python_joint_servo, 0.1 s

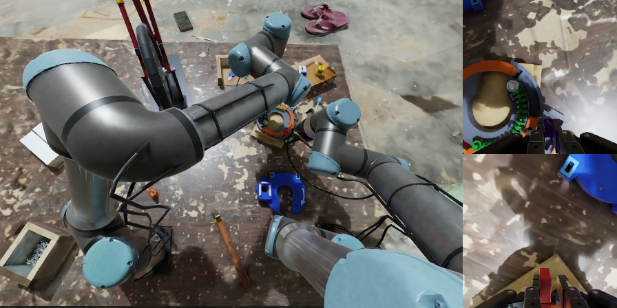R joints 73 -97 142 -145 -80 -43, 410 -245 86, 23 12 -97, -46 89 0, 24. L joints 43 -56 75 -106 -93 -25, 555 -123 126, -8 1 -100, 37 93 -2, 13. Camera 82 12 780, 36 -3 -93, -1 -100 2
right.servo_j([1.268, -1.699, 2.471, -2.530, -1.391, -0.758])
right.gripper.move(0.024)
left.servo_j([0.746, -0.977, 1.318, -1.854, -1.627, -0.444])
left.gripper.move(0.013)

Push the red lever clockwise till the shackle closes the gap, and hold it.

right.servo_j([1.279, -1.703, 2.479, -2.540, -1.397, -0.723])
left.gripper.move(0.000)
